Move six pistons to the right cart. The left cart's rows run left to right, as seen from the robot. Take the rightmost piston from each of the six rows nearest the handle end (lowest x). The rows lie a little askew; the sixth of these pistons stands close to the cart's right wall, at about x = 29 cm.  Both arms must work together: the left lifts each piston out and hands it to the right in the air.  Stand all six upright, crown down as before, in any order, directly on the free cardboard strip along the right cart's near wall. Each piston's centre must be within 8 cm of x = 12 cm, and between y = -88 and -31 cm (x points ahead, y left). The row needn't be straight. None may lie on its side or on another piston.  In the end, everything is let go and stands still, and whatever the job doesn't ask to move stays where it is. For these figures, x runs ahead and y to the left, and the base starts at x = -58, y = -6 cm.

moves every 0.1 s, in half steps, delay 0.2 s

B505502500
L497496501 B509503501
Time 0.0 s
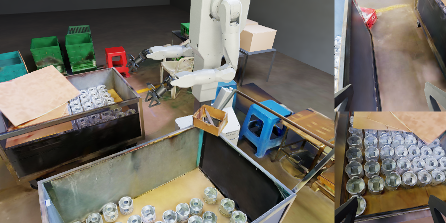C534 R413697697421558481465483592089e559670742 L467700561428560466466512593089e606670622 E500573

L497496503 B514504501
L497496501 B517506501
B518507501
B519507502
B519507502
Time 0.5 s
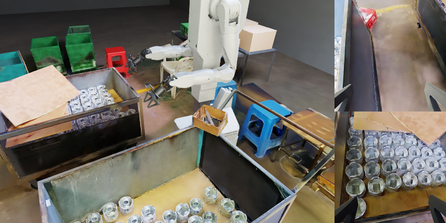C534 R410697695421558481465483592089e556670740 L464700560428560466466512593089e603670620 E500573

B519507502
B519507502
B519507502
B519507501
B519507501
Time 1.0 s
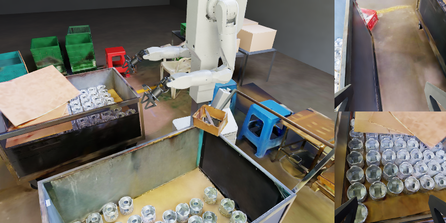C534 R405697691421558480465483592089e551670736 L460700556428560466466512593089e599670617 E500573

B519507502
B518507502
B518507502
B518507502
B519507502
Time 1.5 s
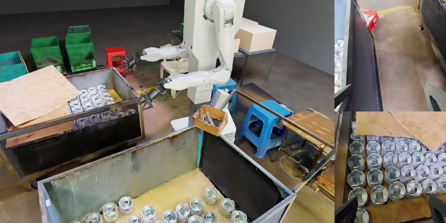C534 R400697686421558480464483592089e546670733 L455700552428560465465512593089e594670613 E500573

B519507502
B519507502
B519507502
B519507502
B519507501
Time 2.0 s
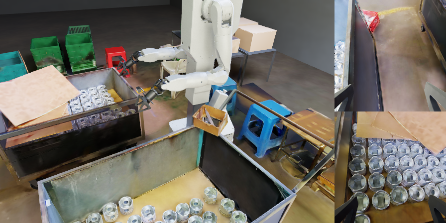C534 R395697682421558480464483592089e541670729 L451700547428560465465512593089e590670609 E500573

B519507501
B519507502
B518507502
B518507502
B518507502
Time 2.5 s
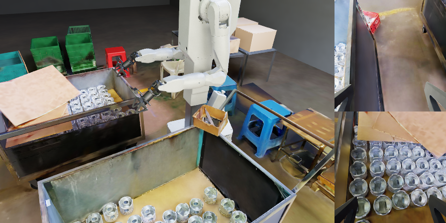C534 R390697678421558480464483592089e536670725 L447700543428560465465512593089e585670606 E500573

B519507502
B519507502
B519507501
B519507501
B519507502
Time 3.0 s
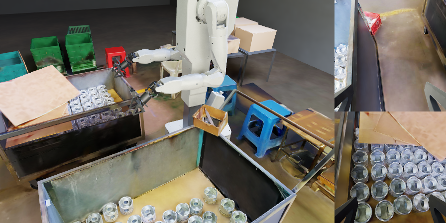C534 R386697673421558479463483591089e531670721 L443700539429560464464512593089e581670602 E500573

B519507502
B519507502
B519507502
B518507502
B518508502
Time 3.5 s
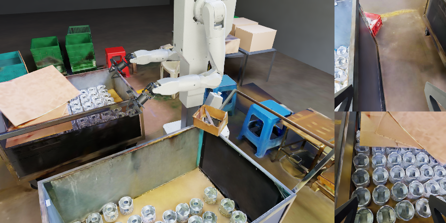C534 R381697669421558479463483591089e526670717 L438700535429560464464512592089e576670598 E500573

B518508502
B519507502
B519507502
B519507502
B519507501
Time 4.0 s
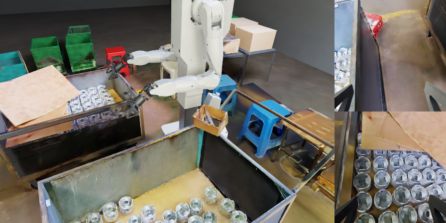C534 R376697664421558479463483591089e521670713 L434700530429560464463512592089e572670595 E500573

B519507501
B519507502
B519507502
B519507502
B519507502
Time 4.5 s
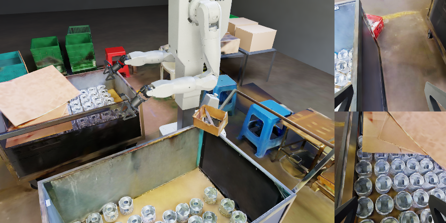C534 R371697660422558478462483591089e516670709 L430700526429560464463512592089e567670591 E500573

B519507502
B518507502
B518507502
B518507502
B519507502
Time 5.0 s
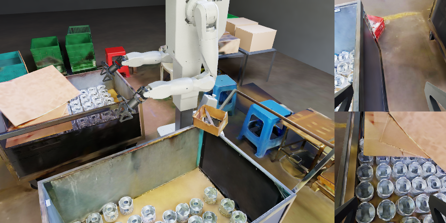C534 R366697655422558478462483591089e511670705 L426700522429560463463512592089e562670587 E500573

B519507501
B519507501
B519507501
B519507502
B519507502
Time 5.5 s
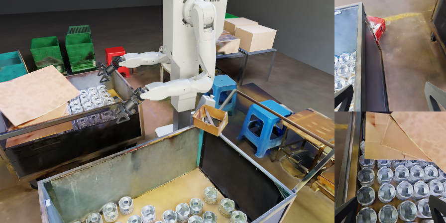C534 R362697651422558478462483591089e506670701 L421700518429560463462512592089e558670583 E500573

B519507502
B519507502
B519507502
B519507502
B518507502
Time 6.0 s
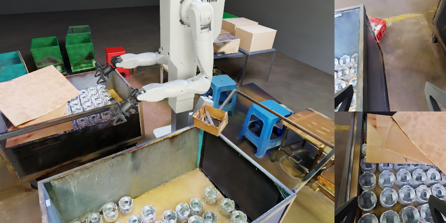C534 R357697646422558477461483591089e501670697 L417700513429560463462512592089e554670580 E500573

B518507502
B518507502
B519507501
B519507501
B519507502
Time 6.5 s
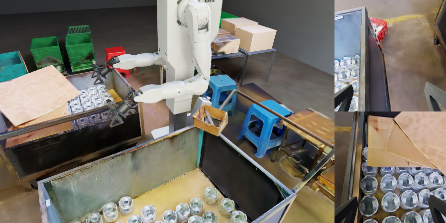C534 R352697641422558477461483590089e496670693 L413700509430560462462512591089e549670576 E500573

B519507502
B519507502
B519507502
B519507502
B519507502
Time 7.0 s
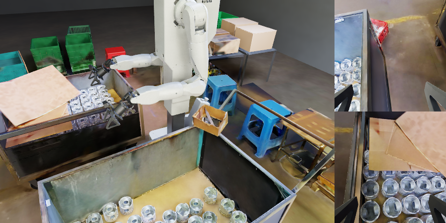C534 R348697637422558477460483590089e491670689 L409700504430560462461512591089e545670572 E500573

B514506501
B509505500
B505503500
hold
hold
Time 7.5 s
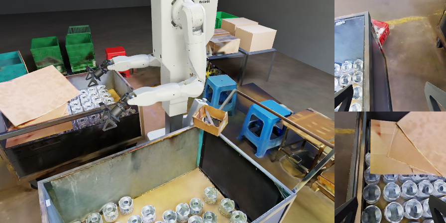C534 R344697633422558476460483590089e487670686 L406700501430560462461512591089e541670569 E500573

hold
hold
L500504500497506497460
L500508500496510494460
L503514493492520488460
L506518487487528484476
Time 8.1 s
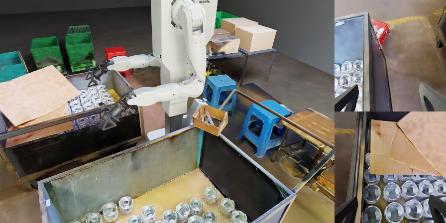C534 R344697633422558476460483590089e487670686 L405700501430561463463513592066e542670566 E500573

L513520480482536475493
L520520469479542472500
L528516466477546466500e529450351
L534516467477552462500e527436340
L545516465475556457500e525420330
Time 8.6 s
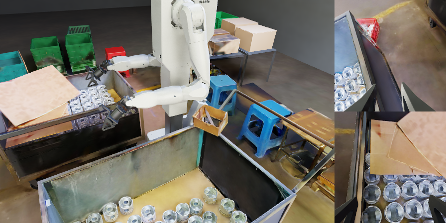C534 R344697633422558476460483590089e487670686 L407705501431569476491525596031e547665547 E500573

L557514459473560451500e521404324
L572510453471564446500e519388319
L588508446471568442500e516376320
L606504441470570437500e516362324
L623500437470572433500e516354331
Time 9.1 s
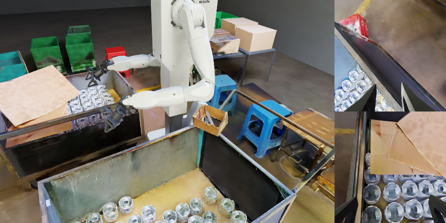C534 R344697633422558476460483590089e487670686 L412708499442581488528534590031e550654523 E500573

L646496432469576430500e523344340
L668492428469576426500e529340351
L698488424471576425500e545332365
L722486423473576425500e558328379
L745486424476570429500e577326396
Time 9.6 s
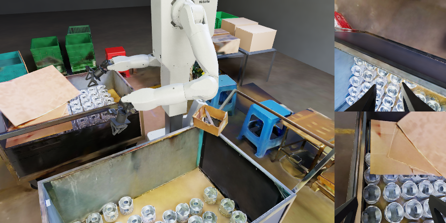C534 R344697633422558476460483590089e487670686 L427709495465593494566529569031e553637502 E500573

L763490430481564433500e589322410
L768492438488556441500e597316422
L726496451492542453500e582348441
L728500460497538457500e580342449
L677498471498528469500e559376464
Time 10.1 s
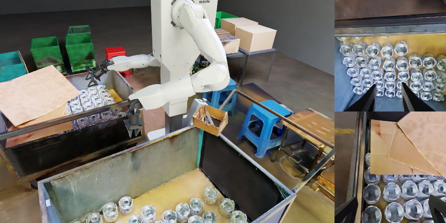C534 R344697633422558476460483590089e487670686 L455708487489599492589513543031e562616488 E500573

L673502478502520475500e555372469
L626502486503512484500e537402479
L624508490506510487500e529400482
L583506494505506493500
L594508494506504496500
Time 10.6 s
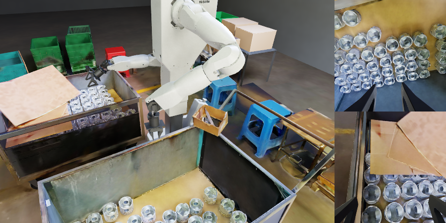C534 R344697633422558476460483590089e487670686 L487709483505600493596497528031e572593482 E500573

L567506496
L596506495508502497500
L572506494506502496500
L602514500512498497500
L619520501515498504500
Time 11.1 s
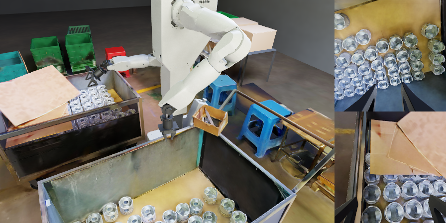C534 R344697633422558476460483590089e487670686 L506711483506600499597494525031e575576479 E500573

L649524498519494506500
L666528493519494502500
L645530497522490509500
L635532505523490512500
L620530504519488510500
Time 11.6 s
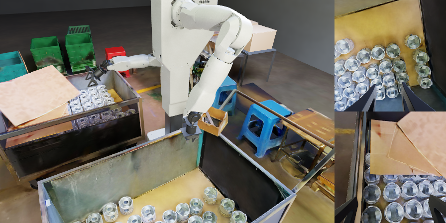C534 R344697633422558476460483590089e487670686 L536717484499599515596496528031e575562479 E500573

L604530505518490510500
L569524508514492508500
L547518507510494507500
L523508503505496504500
L506504501
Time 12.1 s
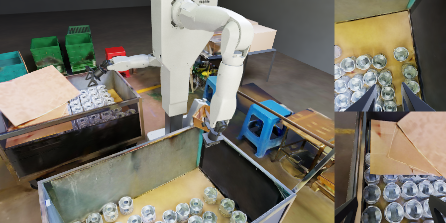C534 R344697633422558476460483590089e487670686 L561724485489595530594500535031e577564480 E500573

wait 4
R499498497e498500499
R498496490498500499500e494500498
R493492480496498500500e489500495
R490486467493498501500e483500493
R487480455491496501500e475498492
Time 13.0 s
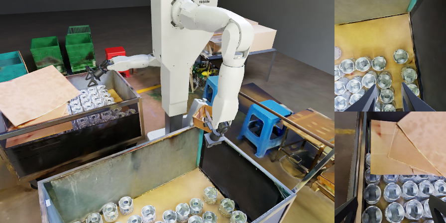C534 R343696632422558476460484590089e487670685 L562724486487594531593501536031e578565480 E500573

R484476445488496502500e470498489
R480470439487496501500e463498489
R477466431487496501500e458496486
R478462425487494501500e454494485
R477456421484494502500e451494483
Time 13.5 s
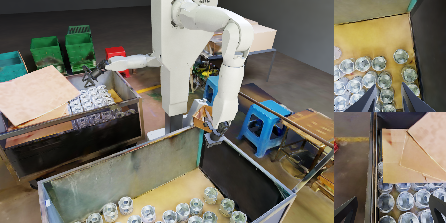C534 R341692619423556468457493590089e481670683 L562724486487594531593501536031e578565480 E500573

R477452416482494501500e449492482
R479450413483492499500e445490481
R479448411484492497500e441486479
R480444409484494497500e439484480
R483442408484492497500e437482480
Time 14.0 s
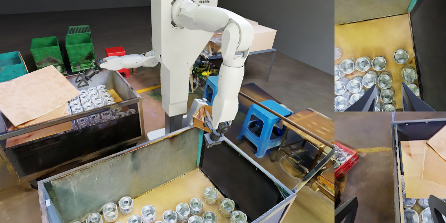C534 R338682598427551455452507587089e469668679 L562724486487594531593501536031e578565480 E500573

R485440409484492497500e435480479
R486442411485492496500e435476479
R488442412486492496500e432474480
R489442415487492494500e432470480
R492442418490492493500e432468480
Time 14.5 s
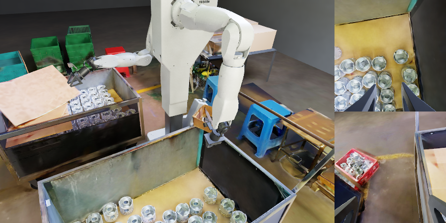C534 R336670574433547443446522581089e455663674 L562724486487594531593501536031e578565480 E500573

R492444423490494493500e432466480
R494444428490494493500e434464481
R497450431492494492500e436462481
R494452437495494491500e436460481
R495454441498494490500e438456482
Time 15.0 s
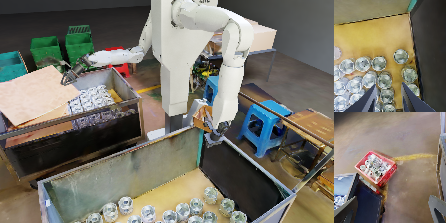C534 R337658553441546434443534575089e440656669 L562724486487594531593501536031e578565480 E500573

R494454447498496490500e440456483
R494458454499498493500e443454486
R494462458499498493500e446454488
R493466465501498492500e448454489
R490468472502498490500e453454488
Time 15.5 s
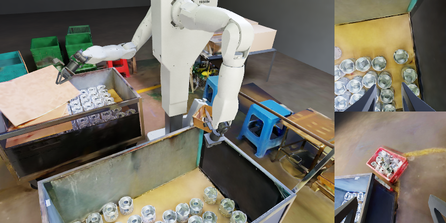C534 R339649538449549430443542571089e426646664 L562724486487594531593501536031e578565480 E500573

R491468475501500492500e455454489
R492472479503500493500e458454491
R492476483505500493500e460456492
R488478488505502493500e464456493
R487478490505502493500e466458494
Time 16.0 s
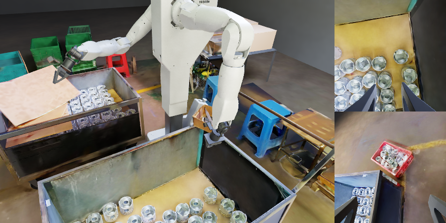C534 R339644531455555430446546570089e416636662 L562724486487594531593501536031e578565480 E500573

R488480493505502493500e470462494
R487482494504502495500e474466495
R488484497504502495500e477470497
R489488500504502495500e481472498
R488490502e483476499
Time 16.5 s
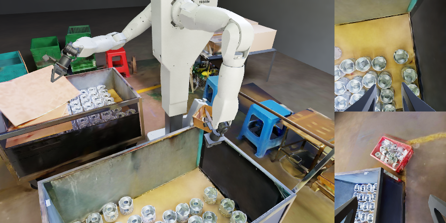C534 R338640528458560432449547572089e409627660 L562724486487594531593501536031e578565480 E500573

R490492502503502499500e487482501
R492496503502502496500e491486501
R495498502e494492499
R497498503e497496501
R497502503
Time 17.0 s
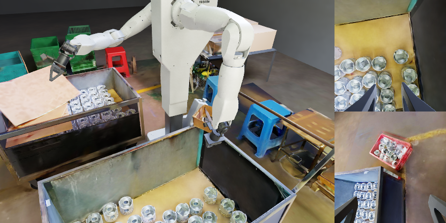C534 R337639527460563433452547574089e406623660 L562724486487594531593501536031e578565480 E500573

R498502504
hold
hold
hold
R500514500e500514500 L500514500e500514500
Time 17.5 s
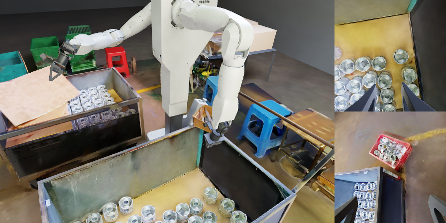C534 R336639528460563434452547574089e406622660 L562724486487594531593501536031e578565480 E500573

R500528500e500528500 L500528500e500528500
R501538498e498540499 L510538507e502538501
R501546498e497550501 L518544510e502544501
R501546498e498550499 L494548499e500548500
R503546499e497550501 L490544498e498546499
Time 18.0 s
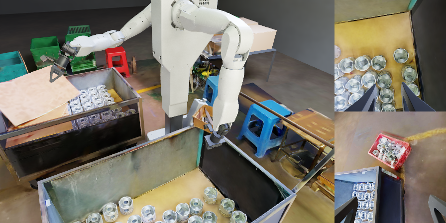C534 R336642528459563434452547574089e406625660 L564728486487594531593501537031e578568480 E500573

R501544498e496552500 L515546506e500546500
R502544496e496552498 L503546499e500546500
R502542496e496548500 L498544499e500544500
R502544496e496552500 L509546504e500546500
R501544498e496552500 L495548496e498548499
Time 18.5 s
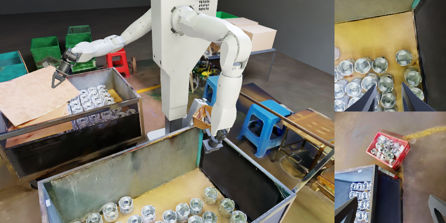C534 R336652528459564434452547575089e406634660 L562737486486594531593502537031e578577480 E500573

R501546498e498550499 L490546493e498548499
R501544498e498548499 L500546500e500546500
R501544498e496550500 L519548506e500548500
R501544498e498550499 L502548501e500548500
R503542497e496548500 L496546498e500546500
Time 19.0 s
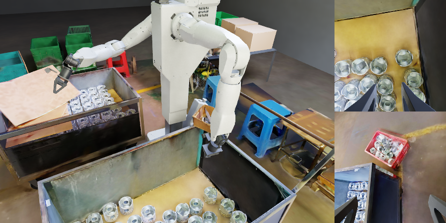C534 R336661528459564434452547574089e406643660 L562745486486594531593501537031e578586480 E500573

R502544496e496552500 L510546502e500546500
R501546498e496552498 L498546499e498548499
R501544498e498550499 L492546494e498546499
R501544498e498546499 L498546499e500546500
R501544498e496550500 L518548508e502548501
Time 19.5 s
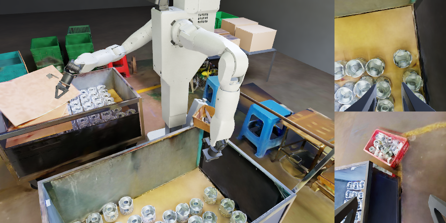C534 R336669528460563434452547574089e406652660 L561754485486594530593502537031e578595480 E500573

R501544498e498550499 L504548502e500548500
R502542496e496548498 L494544499e498544499
R501544498e496550500 L512546503e500544500
R502546496e498552499 L502546496e500546500
R503542497e496550498 L498544499e500544500
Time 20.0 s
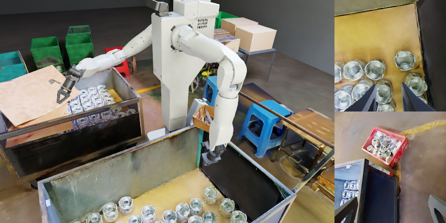C534 R336678528460564434452547574089e406660660 L563763486486594531593501537031e578604480 E500573

R501544498e496552500 L514546504e500546500
R501546498e496552500 L497546497e498548499
R499540497e494548499 L496544500e500544500
R499542497e494552499 L515548506e500546500
R501544498e496552500 L499548497e500548500
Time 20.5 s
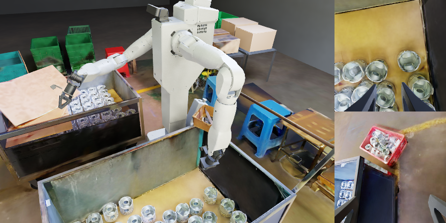C534 R336687528460564434452547574089e406669660 L561772485485594530593503537031e578612480 E500573

R501546498e498550499 L485546494e498548499
R503544497e498548499 L498542499e500544500
R502544496e496552500 L517546505e500544500
R499544497e496550498 L501548498e500548500
R501546498e498548499 L481546494e498548499
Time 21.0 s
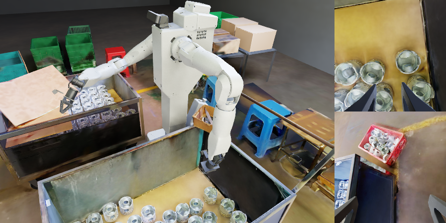C534 R336695528460563434452547574089e406678660 L564781486487594531593501537031e578621480 E500573

R503544499e498546499 L496542500e500544500
R501544498e498550499 L521546507e500546500
R503546497e496552498 L515546506e500546500
R501544498e494552499 L509546504e500546500
R501544498e496552500 L495546496e500548500
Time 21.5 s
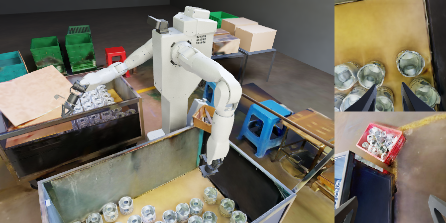C534 R336704528459564434452546574089e406686660 L562789486487594531593501537031e578630480 E500573

R499542497e496550498 L486546492e498548499
R502542496e496548498 L496544500e498544499
R501544498e496552500 L517546507e500546500
R501546498e497552501 L506548501e500548500
R502542496e496548500 L497544501e500546500
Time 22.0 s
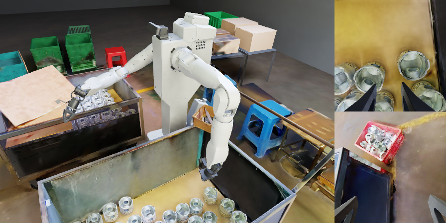C534 R336713528459564434452547574089e406695660 L562798485486594531593502537031e578639480 E500573

R501544498e496552500 L510546502e500546500
R502544496e496552500 L496546494e500548500
R503544497e496550500 L493546497e500546500
R501544498e494552499 L512548503e500548500
R501546498e496552500 L498548499e498548499
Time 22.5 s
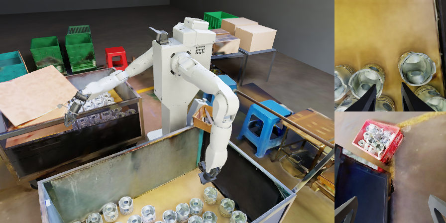C534 R336722528459563434452547574089e406704660 L562807486486594530593502537031e578647480 E500573

R502546496e498550499 L491546496e498546499
R502542496e496548498 L500544500e500544500
R501532498e496540500 L517536505e500534500
R501522498e497528501 L499524497e500524500
R501510498e498516499 L488512493e498512499
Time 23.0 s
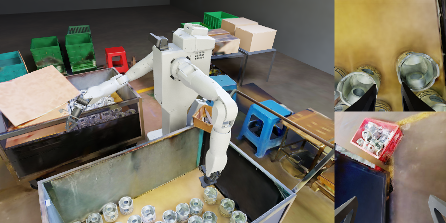C534 R336730528460563434452547574089e406712660 L564816486487594531593501537031e578655480 E500573

R501506498e498512499 L503508499e500508500
R502508496e496512498 L506508502e500508500
R502508496e496512500 L507508503e500508500
R501508498e496514500 L507510505e500510500
R501508498e496516500 L506510502e500510500
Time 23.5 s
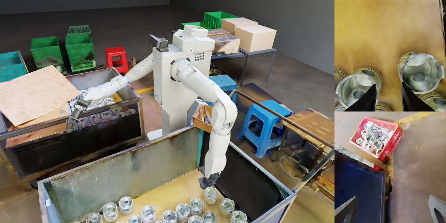C534 R336732528459564434452547574089e406715660 L562818486486594531593502537031e578658480 E500573

R503510497e495518502 L508510501e500510500
R503508497e493518501 L510508502e500508500
R499510497e496518500 L498508499e500510500
R501508498e498514499 L481506494e498508499
R502506496e498512499 L488506493e498508499
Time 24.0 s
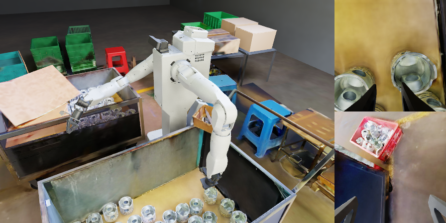C534 R336734528460563434452547574089e406716660 L565820487488594531593500537031e578660480 E500573

R501508498e498512499 L503508499e500508500
R501508498e497512501 L514508504e500508500
R501510498e496514500 L507510503e500510500
R501508498e496514500 L504510502e500510500
R501508498e496516500 L506510502e500510500
